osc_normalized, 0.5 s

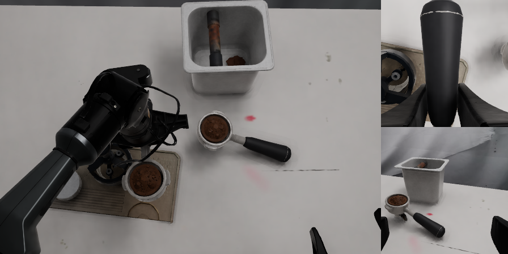R 187 -254 198, 96 23 -16, 24 -97 1, 100. L 366 65 134, 10 -5 -99, 9 -99 6, 28. Camera 100 -9 899, 35 -1 -94, -3 -100 0

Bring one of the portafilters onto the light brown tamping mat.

[0.000, 0.000, 0.000, 0.000, 0.000, 0.000, -1.00, -0.198, -0.086, -0.019, 0.076, -0.007, -0.569, 1.00]
